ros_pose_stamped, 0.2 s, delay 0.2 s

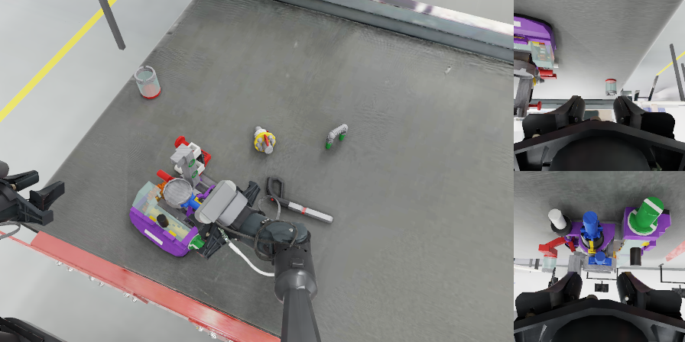R 369 -2 105, 25 84 -49, -96 26 -6, 40. L 285 273 173, 81 -4 -58, 4 100 -1, 35. Camera 131 -195 760, 46 17 -87, 35 -94 0
right_pose: {position: {x: 0.3693, y: -0.0024, z: 0.1047}, orientation: {x: -0.537, y: 0.675, z: 0.288, w: 0.416}}
right_gripper: {position: 0.0401}
left_pose: {position: {x: 0.2848, y: 0.2730, z: 0.1730}, orientation: {x: 0.016, y: 0.888, z: -0.012, w: 0.459}}
left_gripper: {position: 0.0351}

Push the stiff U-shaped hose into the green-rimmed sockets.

right_pose: {position: {x: 0.3929, y: -0.0215, z: 0.1274}, orientation: {x: -0.561, y: 0.643, z: 0.190, w: 0.485}}
right_gripper: {position: 0.0409}
left_pose: {position: {x: 0.2847, y: 0.2730, z: 0.1729}, orientation: {x: 0.016, y: 0.888, z: -0.012, w: 0.459}}
left_gripper: {position: 0.0360}
